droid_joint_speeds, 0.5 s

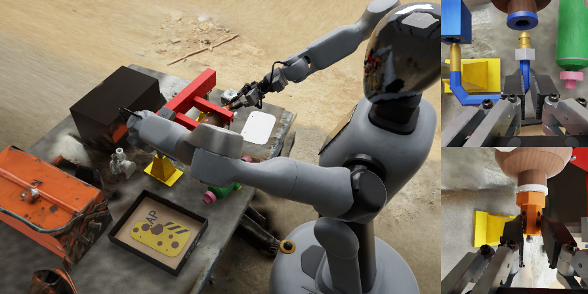R joints -128 -20 72 117 24 -12 -4, 535 -179 205, 68 45 -58, 67 -5 74, 20. L joints 123 63 -64 -73 -73 -1 57, 559 127 204, -4 -47 -88, -100 8 0, 10. Camera 40 778 1189, 32 -58 -75, -87 -49 1

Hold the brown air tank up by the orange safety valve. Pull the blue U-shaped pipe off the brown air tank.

[0.00, -0.01, 0.00, 0.00, 0.01, -0.01, 0.01, 1.00, 0.02, -0.07, -0.03, 0.03, 0.07, -0.02, 0.06, 1.00]
